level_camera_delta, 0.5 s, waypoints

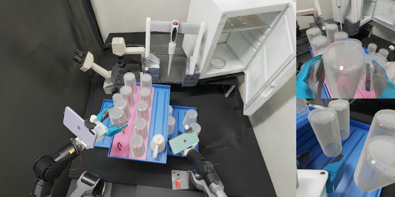R 132 940 365, -32 56 76, 92 -1 39, 79. L -136 635 335, 60 33 72, 77 -1 -64, 59. Camera 993, -1 83 56, 100 1 0

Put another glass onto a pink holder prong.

R500500500500500500501 L494554488505498493460
